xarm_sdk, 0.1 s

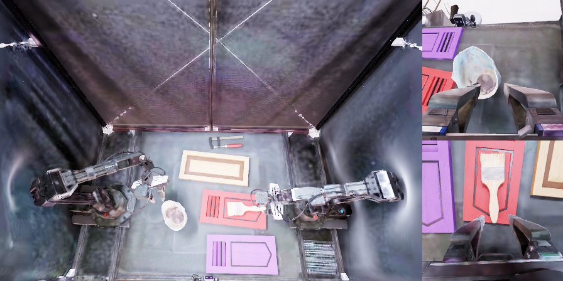R -3 -246 102, -1 41 -91, 100 2 0, 46. L 0 226 176, -63 -23 -74, -14 97 -19, 33. Camera -217 4 1241, 43 0 -90, 1 -100 1
right.set_servo_cartesian([-3.0, -246.2, 101.5, 179.8, -24.3, 91.2])
right.set_gripper_position(614)
left.set_servo_cartesian([0.1, 226.1, 176.5, -165.7, -39.9, 178.7])
left.set_gripper_position(447)

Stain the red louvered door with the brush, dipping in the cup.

right.set_servo_cartesian([-3.8, -242.4, 105.5, 180.0, -24.7, 91.6])
right.set_gripper_position(618)
left.set_servo_cartesian([4.3, 226.3, 185.3, -165.6, -39.8, 179.1])
left.set_gripper_position(454)
